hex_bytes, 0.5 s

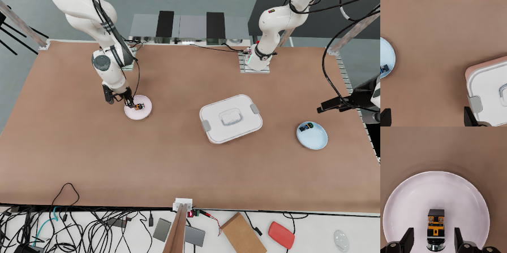R -363 843 452, 0 100 0, -35 -1 94, 54. L 543 523 248, -5 100 8, -100 -4 -7, 89. Camera 933, 0 95 33, 100 0 0

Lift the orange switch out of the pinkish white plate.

80D80296680A80383D649800800800800800800000
